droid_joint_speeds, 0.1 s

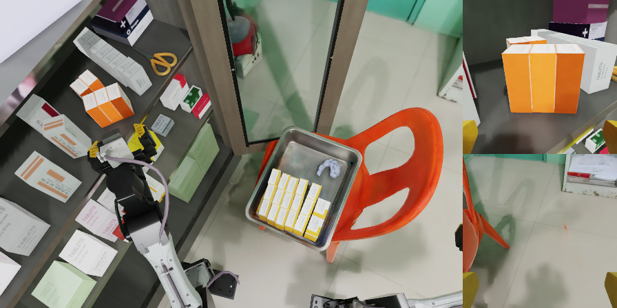R joints -64 91 94 -61 -49 -48, 275 -498 299, 84 3 -54, 2 -100 -3, 94. L joints 37 66 98 -34 -2 0, 257 429 527, 78 63 -3, 63 -78 -1, 93. Camera -19 -5 1251, 36 19 -91, 23 -97 -11

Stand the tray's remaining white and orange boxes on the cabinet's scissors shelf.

[0.00, 0.00, 0.00, 0.00, 0.00, 0.00, 0.00, 0.00, 0.00, 0.00, 0.00, 0.00, 0.00, 0.00]
